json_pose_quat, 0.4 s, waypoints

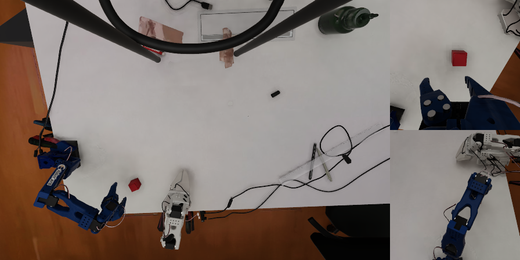R 202 -110 99, 11 -6 -99, 44 -89 11, 53. Camera 448 292 767, 0 -25 -97, 100 0 0
{"arm": {"position": [0.202, -0.110, 0.099], "rotation": [0.045, 0.972, 0.228, 0.048], "gripper": 0.053}}

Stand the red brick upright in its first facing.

{"arm": {"position": [0.197, -0.109, 0.103], "rotation": [0.051, 0.971, 0.227, 0.055], "gripper": 0.054}}
